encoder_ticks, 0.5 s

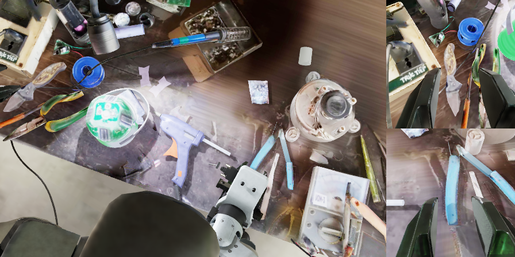R joints -21 -26 68 -6 48 -7 -68, 221 -78 23, 81 -10 -58, -12 -99 1, 31. L joints 20 70 24 21 -42 5 -63, 197 359 116, 60 -42 -68, -53 -84 6, 37. Camera 111 -7 1017, 14 6 -99, 39 -92 0
1811,1751,2826,1979,2597,1972,1278,31,2281,2844,2317,2286,1569,2104,1331,37

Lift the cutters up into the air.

1817,1784,2826,2051,2587,1940,1306,30,2281,2844,2317,2286,1569,2104,1331,36
